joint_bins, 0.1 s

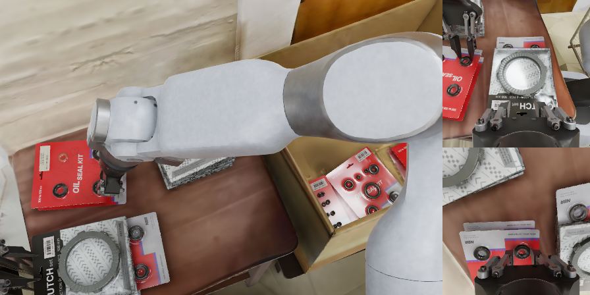R joints -121 -89 81 96 -72 29 11, 399 172 47, 1 38 -93, -100 4 0, 28. L joints 134 -21 -102 -124 -31 20 77, 251 281 87, 6 -57 -82, -99 -15 4, 41. Camera 119 -29 875, 38 -4 -93, -9 -100 0

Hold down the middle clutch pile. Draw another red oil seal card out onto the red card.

123 130 131 128 125 130 126 0 128 128 128 128 128 128 128 121
